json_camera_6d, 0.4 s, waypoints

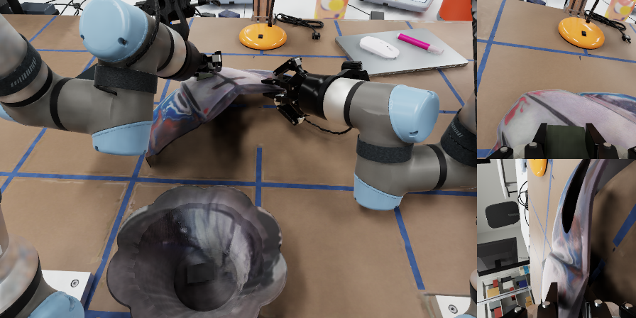R 63 -152 677, -61 -28 74, 14 88 45, 22. L -72 -190 689, 27 -11 96, 96 -6 -28, 38. Camera 481, -1 -68 -73
{"right": {"position": [0.063, -0.152, 0.677], "rotation": [0.779, -0.378, 0.500, 0.137, 0.881, 0.452], "gripper": 0.022}, "left": {"position": [-0.072, -0.190, 0.689], "rotation": [-0.087, -0.992, -0.088, 0.958, -0.059, -0.281], "gripper": 0.038}}

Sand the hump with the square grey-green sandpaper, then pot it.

{"right": {"position": [0.063, -0.152, 0.677], "rotation": [0.780, -0.375, 0.501, 0.138, 0.884, 0.446], "gripper": 0.000}, "left": {"position": [-0.057, -0.200, 0.692], "rotation": [-0.034, -0.999, -0.034, 0.977, -0.026, -0.210], "gripper": 0.000}}
